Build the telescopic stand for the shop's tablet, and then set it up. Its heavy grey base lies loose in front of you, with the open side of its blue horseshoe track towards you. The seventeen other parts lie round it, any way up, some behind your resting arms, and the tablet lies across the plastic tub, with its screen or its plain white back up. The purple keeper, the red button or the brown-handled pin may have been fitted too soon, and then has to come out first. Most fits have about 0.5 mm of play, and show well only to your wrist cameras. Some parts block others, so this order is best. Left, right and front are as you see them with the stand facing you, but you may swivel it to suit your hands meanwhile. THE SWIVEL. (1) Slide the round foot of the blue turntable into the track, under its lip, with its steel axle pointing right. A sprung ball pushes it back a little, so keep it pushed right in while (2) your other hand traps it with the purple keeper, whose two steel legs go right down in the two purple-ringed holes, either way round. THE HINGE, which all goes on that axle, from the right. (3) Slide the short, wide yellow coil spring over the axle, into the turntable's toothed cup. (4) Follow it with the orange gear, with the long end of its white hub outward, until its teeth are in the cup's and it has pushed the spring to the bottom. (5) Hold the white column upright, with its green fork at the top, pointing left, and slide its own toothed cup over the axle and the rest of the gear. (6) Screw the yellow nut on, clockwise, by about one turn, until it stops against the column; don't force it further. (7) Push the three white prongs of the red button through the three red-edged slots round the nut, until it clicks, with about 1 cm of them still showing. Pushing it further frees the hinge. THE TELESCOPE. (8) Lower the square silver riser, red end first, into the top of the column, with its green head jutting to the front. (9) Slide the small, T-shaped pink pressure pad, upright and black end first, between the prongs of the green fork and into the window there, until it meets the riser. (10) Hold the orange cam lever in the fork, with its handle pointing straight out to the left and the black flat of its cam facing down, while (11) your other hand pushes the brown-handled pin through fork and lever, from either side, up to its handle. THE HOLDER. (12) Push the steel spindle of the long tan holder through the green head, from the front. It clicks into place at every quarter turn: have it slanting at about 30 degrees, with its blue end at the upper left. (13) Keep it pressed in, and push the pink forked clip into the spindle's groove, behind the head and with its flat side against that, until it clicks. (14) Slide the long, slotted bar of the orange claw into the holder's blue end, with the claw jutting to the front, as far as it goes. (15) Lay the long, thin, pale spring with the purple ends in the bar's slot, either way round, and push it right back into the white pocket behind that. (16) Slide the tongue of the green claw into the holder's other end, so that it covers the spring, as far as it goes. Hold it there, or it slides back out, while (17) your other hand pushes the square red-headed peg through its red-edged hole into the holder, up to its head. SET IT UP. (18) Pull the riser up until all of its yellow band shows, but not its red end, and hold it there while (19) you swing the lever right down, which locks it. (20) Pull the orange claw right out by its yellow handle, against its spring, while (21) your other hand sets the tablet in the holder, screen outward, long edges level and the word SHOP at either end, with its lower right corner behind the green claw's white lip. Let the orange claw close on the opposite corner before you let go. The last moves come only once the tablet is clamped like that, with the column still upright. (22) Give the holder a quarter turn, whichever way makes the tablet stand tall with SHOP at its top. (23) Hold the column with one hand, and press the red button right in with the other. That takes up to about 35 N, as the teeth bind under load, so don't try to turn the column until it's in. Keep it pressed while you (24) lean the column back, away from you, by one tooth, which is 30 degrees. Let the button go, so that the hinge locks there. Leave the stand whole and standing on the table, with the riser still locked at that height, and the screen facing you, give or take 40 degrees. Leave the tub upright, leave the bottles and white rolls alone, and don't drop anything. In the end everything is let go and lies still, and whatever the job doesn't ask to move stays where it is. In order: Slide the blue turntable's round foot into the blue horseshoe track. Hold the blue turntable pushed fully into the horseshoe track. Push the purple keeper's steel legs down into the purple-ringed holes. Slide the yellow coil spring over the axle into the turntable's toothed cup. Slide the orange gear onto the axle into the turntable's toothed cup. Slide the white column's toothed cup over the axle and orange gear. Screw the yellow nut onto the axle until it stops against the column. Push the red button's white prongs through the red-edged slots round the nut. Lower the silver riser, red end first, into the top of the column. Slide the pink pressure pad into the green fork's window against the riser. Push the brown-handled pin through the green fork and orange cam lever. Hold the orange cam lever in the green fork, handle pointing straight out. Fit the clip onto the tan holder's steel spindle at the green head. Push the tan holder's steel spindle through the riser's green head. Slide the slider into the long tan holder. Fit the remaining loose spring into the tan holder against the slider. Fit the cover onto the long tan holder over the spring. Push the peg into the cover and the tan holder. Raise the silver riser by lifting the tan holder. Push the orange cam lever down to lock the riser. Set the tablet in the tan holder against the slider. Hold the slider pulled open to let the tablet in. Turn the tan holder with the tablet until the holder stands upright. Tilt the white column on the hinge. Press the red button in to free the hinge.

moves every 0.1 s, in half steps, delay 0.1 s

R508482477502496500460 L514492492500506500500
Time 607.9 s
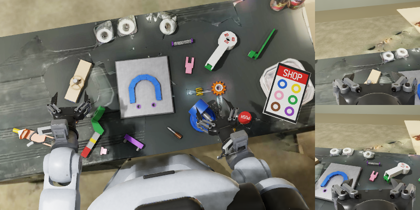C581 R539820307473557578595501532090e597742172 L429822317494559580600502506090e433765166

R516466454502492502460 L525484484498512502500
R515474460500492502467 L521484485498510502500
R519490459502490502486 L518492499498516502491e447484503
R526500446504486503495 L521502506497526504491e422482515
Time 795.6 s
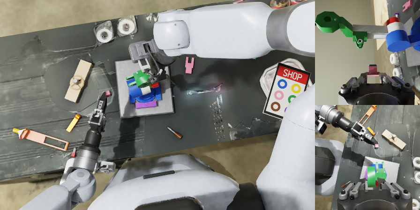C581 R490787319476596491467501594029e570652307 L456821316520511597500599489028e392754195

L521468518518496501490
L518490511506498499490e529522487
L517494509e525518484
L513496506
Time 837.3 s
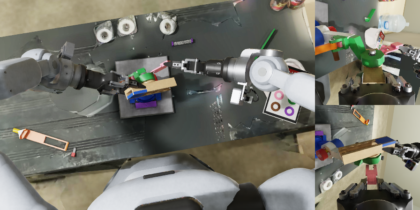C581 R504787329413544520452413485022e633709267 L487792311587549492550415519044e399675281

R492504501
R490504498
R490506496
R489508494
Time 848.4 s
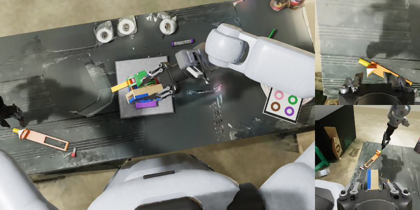C581 R486785307429566476465497594038e618716288 L375854292508597478596498527049e396700280

R496504510498504498500 L509516485e495514495
R496504510 L505516485496502499500e493516493
R498502512 L507512483
R502500513 L511506484
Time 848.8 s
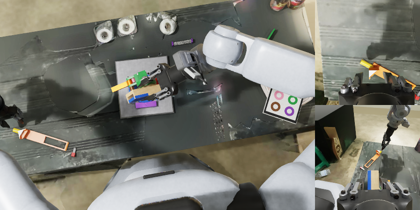C581 R485786306429567476466498594038e618717289 L374856292506597478597500526049e396702280

R502498514 L511502486
R502498514e501508496 L511502486
R502498513 L511502486
R502496514 L511502486
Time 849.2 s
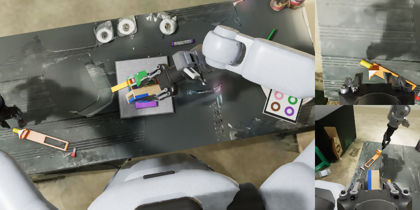C581 R485787306430567475466498594038e617718289 L374857292506597477597500526049e396702280

R502494514 L511502486
R504494515 L510502488
R504496515 L508502491
R502496514 L505502497
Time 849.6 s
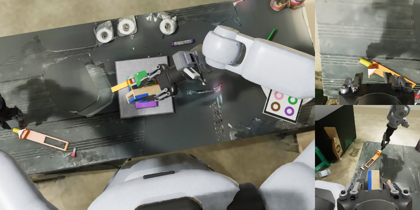C581 R485787306430567475466498594038e617718288 L375857291507597476597500526049e396702280

R502496514 L503500496
R502494514
R502494514
R504496515
R494504511 L503520496
R489512506 L505536495
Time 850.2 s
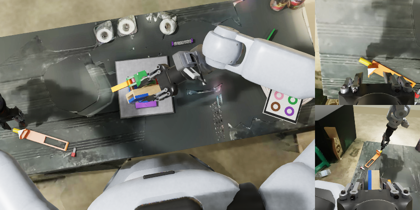C581 R485787306429567476466498594038e617719289 L375858290507597476597499526049e396704280

R487514504500502500500 L505540495
R491512507 L504532501
R490510509 L502526500
R492508509 L502522498
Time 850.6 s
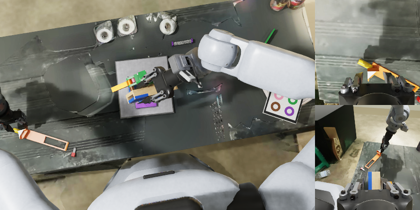C581 R482789304429566475466498594038e616720289 L376864289507597475597499526049e397709280

R496506511 L502514500
R498504512 L502512502
R496506511 L502514502
R494506511 L504516501
